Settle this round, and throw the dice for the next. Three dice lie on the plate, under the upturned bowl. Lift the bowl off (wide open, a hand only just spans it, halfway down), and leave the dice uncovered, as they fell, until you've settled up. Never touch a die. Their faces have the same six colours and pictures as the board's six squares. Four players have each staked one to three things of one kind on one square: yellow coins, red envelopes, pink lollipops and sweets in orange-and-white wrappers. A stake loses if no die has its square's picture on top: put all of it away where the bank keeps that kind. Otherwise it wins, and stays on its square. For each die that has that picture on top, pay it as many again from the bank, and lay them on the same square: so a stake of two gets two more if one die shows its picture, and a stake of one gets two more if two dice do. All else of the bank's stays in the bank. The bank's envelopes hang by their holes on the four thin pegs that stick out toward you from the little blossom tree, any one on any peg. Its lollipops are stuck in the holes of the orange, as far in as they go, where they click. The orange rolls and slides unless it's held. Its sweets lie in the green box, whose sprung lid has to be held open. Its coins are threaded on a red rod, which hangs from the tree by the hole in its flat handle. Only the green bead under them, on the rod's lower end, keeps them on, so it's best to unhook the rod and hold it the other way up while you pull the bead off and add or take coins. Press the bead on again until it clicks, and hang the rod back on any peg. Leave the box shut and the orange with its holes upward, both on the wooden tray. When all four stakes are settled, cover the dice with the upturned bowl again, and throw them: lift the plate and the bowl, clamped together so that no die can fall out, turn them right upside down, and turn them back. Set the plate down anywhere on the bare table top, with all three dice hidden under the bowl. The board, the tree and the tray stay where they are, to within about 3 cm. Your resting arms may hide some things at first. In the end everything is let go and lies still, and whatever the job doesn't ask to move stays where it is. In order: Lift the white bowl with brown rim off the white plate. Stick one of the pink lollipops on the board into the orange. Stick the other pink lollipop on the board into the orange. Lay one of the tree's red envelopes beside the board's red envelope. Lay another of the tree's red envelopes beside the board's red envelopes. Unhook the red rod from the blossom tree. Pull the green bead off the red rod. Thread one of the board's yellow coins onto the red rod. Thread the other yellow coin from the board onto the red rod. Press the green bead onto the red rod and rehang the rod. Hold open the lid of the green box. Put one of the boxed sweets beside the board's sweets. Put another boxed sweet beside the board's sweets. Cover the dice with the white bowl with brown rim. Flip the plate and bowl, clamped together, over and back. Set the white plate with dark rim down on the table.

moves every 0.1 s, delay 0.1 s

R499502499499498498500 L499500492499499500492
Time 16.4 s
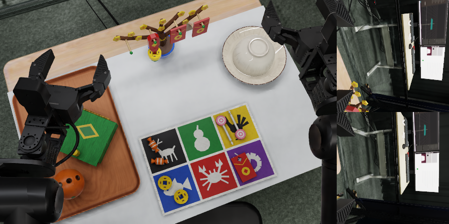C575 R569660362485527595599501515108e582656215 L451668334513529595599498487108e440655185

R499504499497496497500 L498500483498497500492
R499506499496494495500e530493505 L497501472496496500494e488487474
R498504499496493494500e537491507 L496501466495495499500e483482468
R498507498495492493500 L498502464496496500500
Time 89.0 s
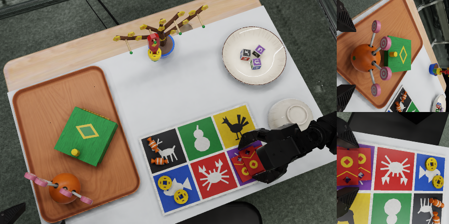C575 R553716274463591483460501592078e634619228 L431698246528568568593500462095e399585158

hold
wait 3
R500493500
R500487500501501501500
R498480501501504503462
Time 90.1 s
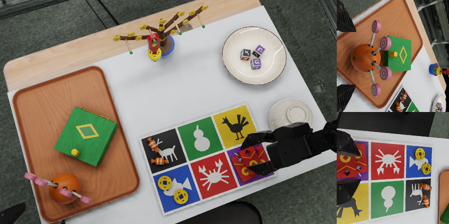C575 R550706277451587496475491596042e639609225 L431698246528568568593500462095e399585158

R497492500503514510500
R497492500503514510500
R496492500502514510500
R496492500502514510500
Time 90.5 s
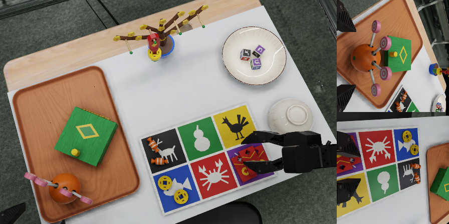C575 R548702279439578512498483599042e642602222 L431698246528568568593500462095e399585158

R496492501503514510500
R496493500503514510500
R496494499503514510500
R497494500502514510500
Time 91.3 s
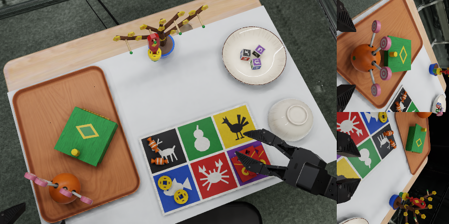C575 R544694283431553549545477587042e642602217 L431698246528568568593500462095e399585158

R492495506503515511500
R485496514503513509500
R477498520502510508500
R481495520502508506500
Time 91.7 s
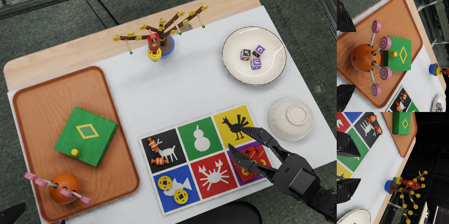C575 R538692288435542564563482576042e638612213 L431698246528568568593500462095e399585158

R482495522503507505500
R478495526503507505500
R475495529503508506500
R485496518502505504500e483523494
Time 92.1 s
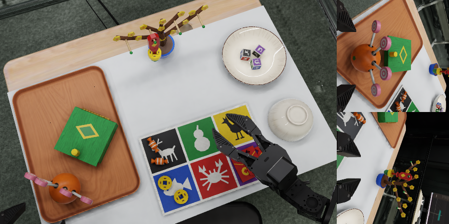C575 R530691298440536572572485568042e631625210 L431698246528568568593500462095e399585158

R485497517502504503500e482523495
R481498523502507504500
R475496528503508506500
R485497518502504504500
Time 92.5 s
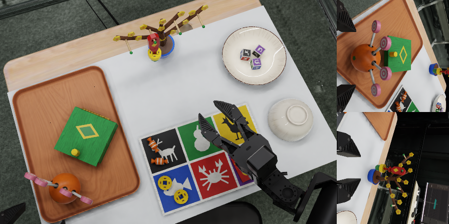C575 R522690306444530578578487561042e622635209 L431698246528568568593500462095e399585158

R485498517502504504500
R480497523502507504500
R473495527502508506500
R474495528503507506500
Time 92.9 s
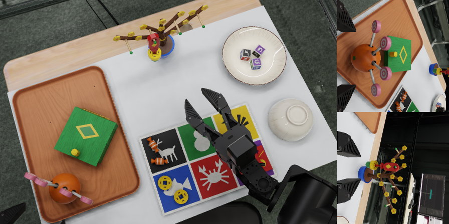C575 R514689314450525583584491554042e611645210 L431698246528568568593500462095e399585158

R475496528503508506500
R475496528503508506500
R475496527503507505500
R479497525502506504500
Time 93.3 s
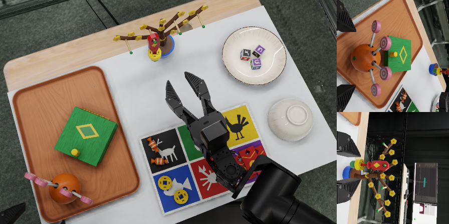C575 R504688325458518589590496543042e596653214 L431698246528568568593500462095e399585158

R482496520501504504500
R486497516501503503500
R491498514501503502500
R493499512
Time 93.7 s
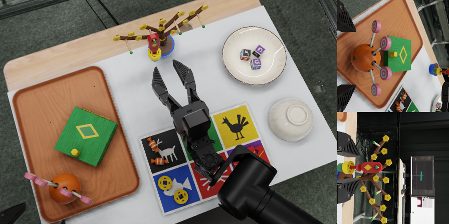C575 R498687331462515591592500539042e586655217 L431698246528568568593500462095e399585158

R494498510
R496498509
R496499508501501500500
R497499507e499499513
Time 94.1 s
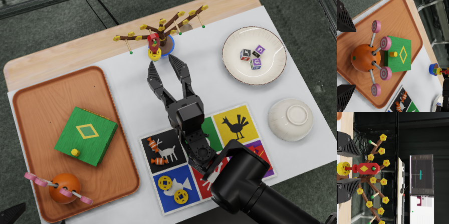C575 R496687334463515592593500538042e583656220 L431698246528568568593500462095e399585158

R497499507e501498514
R497499508
R499500506
R499500503
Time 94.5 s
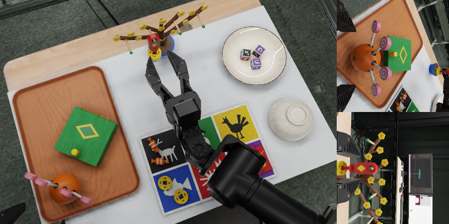C575 R495686337463514592593499537042e582656223 L431698246528568568593500462095e399585158

hold
hold
hold
hold
hold
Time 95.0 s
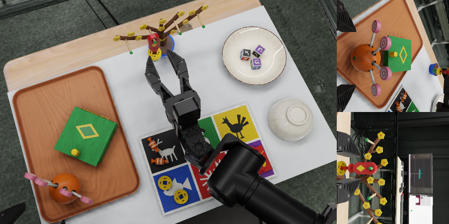C575 R495686337463514592593499537042e582656224 L431698246528568568593500462095e399585158

hold
hold
R499500504
R497500507
R496500513
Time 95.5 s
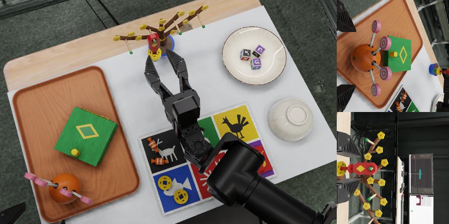C575 R494687338463514592593500537042e581655225 L431698246528568568593500462095e399585158

R496500516
R497499515e497497517
R497499512e500496517
R497499509
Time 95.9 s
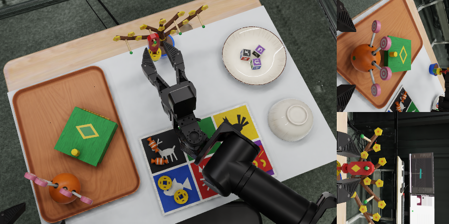C575 R493687344463514592593500537042e578655230 L431698246528568568593500462095e399585158

R498499507
R497499507
R498499507
R499499506e501497512
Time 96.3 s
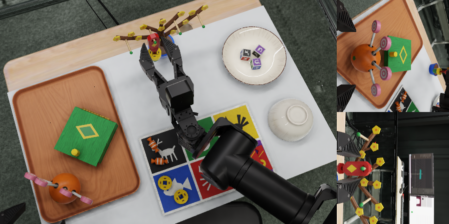C575 R491687346463514592593499537042e577654233 L431698246528568568593500462095e399585158

R500499504e502497510
hold
R501501500500500501460
R501501500500500501460
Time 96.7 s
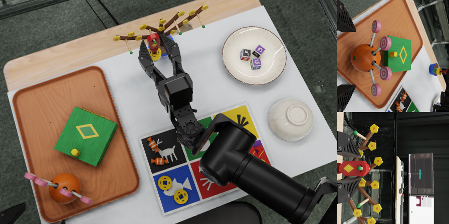C575 R491686347463514592593500537031e577653235 L431698246528568568593500462095e399585158

R500501500500500500469
R500501499500500500473
R500501499500500500473
R500501499500500500473
R500500500
R500499500
R501499500
R501498500
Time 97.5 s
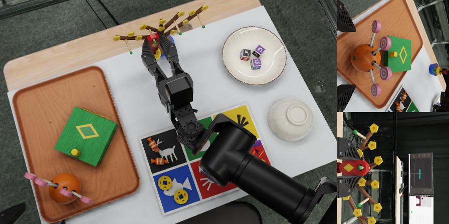C575 R491686347463514592593500537028e578653235 L431698246528568568593500462095e399585158

Re505497506
Re505497506
hold
hold
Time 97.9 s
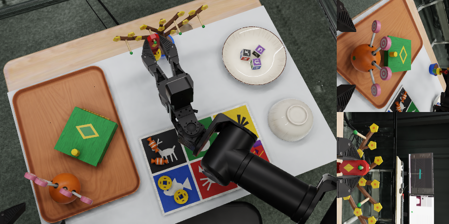C575 R492686347463514592593500537028e578653236 L431698246528568568593500462095e399585158

hold
hold
hold
R500499499
R500499499
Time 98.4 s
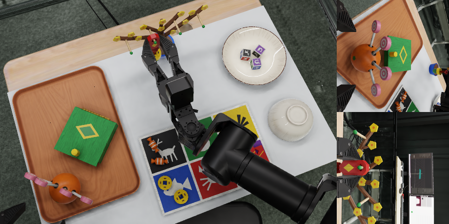C575 R492686347463514592593500537028e579653236 L431698246528568568593500462095e399585158

R500499497
R501499496
R501500494
R501502493e507498503
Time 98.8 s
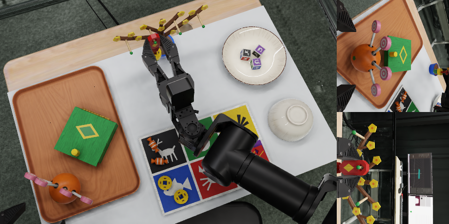C575 R492685346463514592593500537028e580653236 L431698246528568568593500462095e399585158

R501502493e507498504
R501500495
R501500495
R501500495
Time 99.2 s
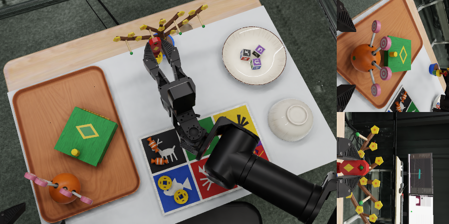C575 R493686344463514592593500537028e582652237 L431698246528568568593500462095e399585158

R501501494
R502502493
R502502492
R502501491
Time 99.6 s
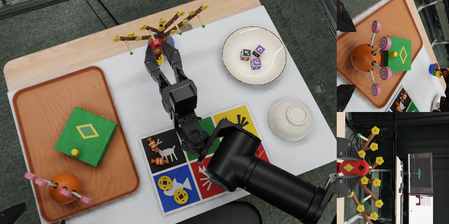C575 R494686342463514592593501537028e583652236 L431698246528568568593500462095e399585158

R501500493
R501501494e505498502
R501501494e505498502
R500500497
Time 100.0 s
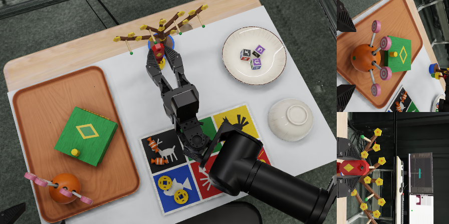C575 R495686340463514592593500537028e585652235 L431698246528568568593500462095e399585158

hold
hold
hold
R502499494 L501493501503500499460
R506499488 L501486502505500498460
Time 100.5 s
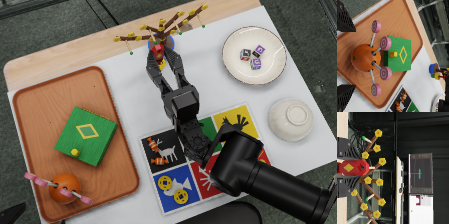C575 R495685339463514592593500537028e587652234 L432696246528566570593500462089e400585157

R513499479499499505490 L501477503508500496460
R519498474498498508490 L502468504512501495473
R517501480498498506490 L500476502509500497486
R520498483498498509490 L503478504508500496493
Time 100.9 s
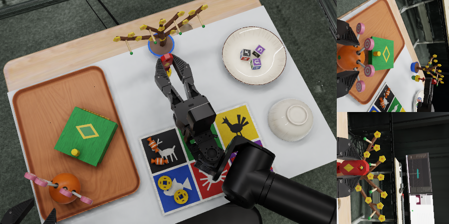C575 R501684331460512591592508539028e595651230 L432686248532554578592500462045e403584155

R525494481497497514490 L508471509510501495500
R523498484497498510490 L505477508508501496500
R521498484498499509490 L512486515505502497500
R523493482498498513490 L519490523504504498500e498512502
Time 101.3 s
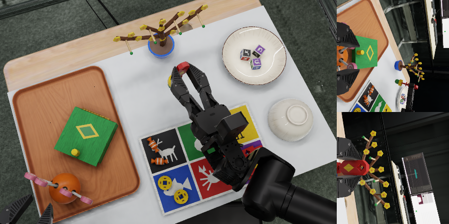C575 R510681325455507589587526542028e603648224 L435677252536544582592500460043e404586154

R523498483497498511490 L521489524504504498500e497513503
R521498485497498509490 L519491525504504499500
R520496485498497510490 L523494527503505499500
R522496485498498510490e513493481 L525494529502505499500
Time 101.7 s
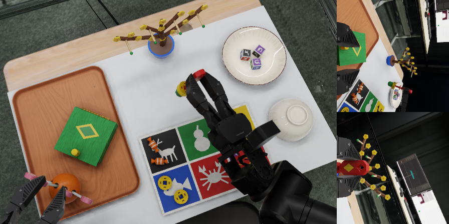C575 R519678319451503587580541544028e609646219 L444674262542540582589500454043e401590156

R513499490498499506490e507496486 L516495518501503499500
R508500493499500504490 L516494518502503499500
R507498494499499504490 L520496524502504499500
R509500493499499504490 L525493529502505498500
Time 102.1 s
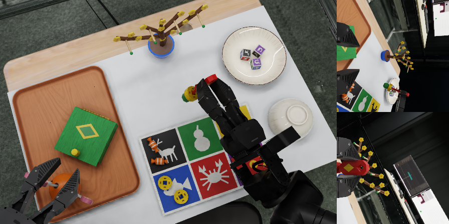C575 R523677316449501586576548544028e613644215 L451673271547538580586500450043e397596162

R506500495 L515496518501503499500
R502502498497500504490 L516495518502504499500
R501502500495500508490 L521497523502504499500
R499500498495500509490 L525493529502505499500e492523522
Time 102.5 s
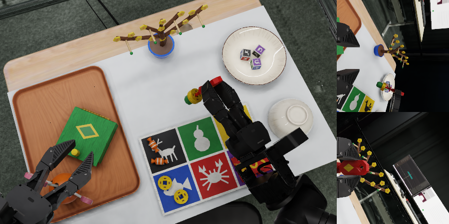C575 R525677316449500586571556542028e614643214 L458672280551536578584500445043e393602169

R499501498496500506490 L516495518501503499500e497515513
R498501498493499513490 L516494518502503499500
R499501498489500521490 L520497523502504499500
R499500497487500523490 L524494529503505499500
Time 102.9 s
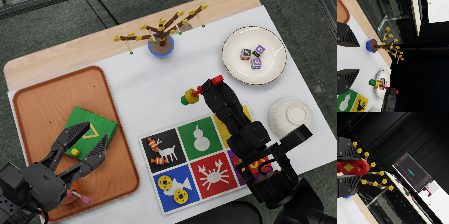C575 R525678316449500586559573535028e614643213 L466670289556534576581500441043e390609177

R497499498492500514490 L515496518501503499500
R499499499491500516490 L516495517501504500500
R500501499486500526490 L521496522500505500500
R499499498486500526490 L523493526501506500500
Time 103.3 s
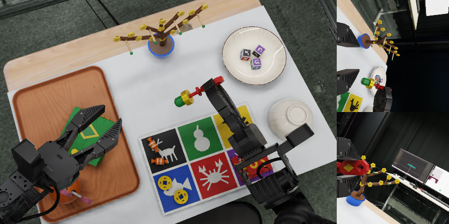C575 R525678316449500586533592519027e614643211 L473669298561533572577499436043e387614188

R500498499483500531490e503497487 L525491520498508503500
R500498499480500538490e503496485 L529488516495509506500e494504537
R502497500479500539490 L531482511493511509500e495500541
R502497500479500539490 L530481507492512510500
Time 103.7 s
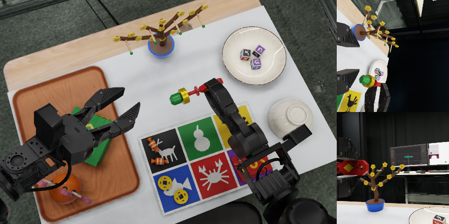C575 R524678315449501586482598488027e616641207 L484667304566545561569498427043e386618204

R503496501480501538490 L530479507493512510500
R502498501480501537490e496502488 L529480507492512510500
R503500501486501526490e493503488 L529479507493512509500
R505502501492501514490 L525479509495510507500
